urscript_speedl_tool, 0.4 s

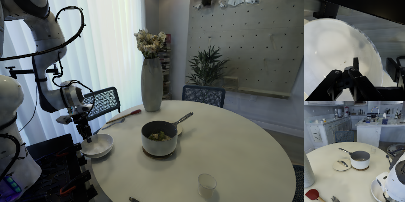R -383 532 691, 20 96 -20, -73 28 62, 45. Camera 584, -1 39 92, 100 2 0

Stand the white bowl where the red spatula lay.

speedl(in_tool([0.001, 0.001, 0.000, 0.00, 0.00, 0.00]), a=5)
rq_move(116)
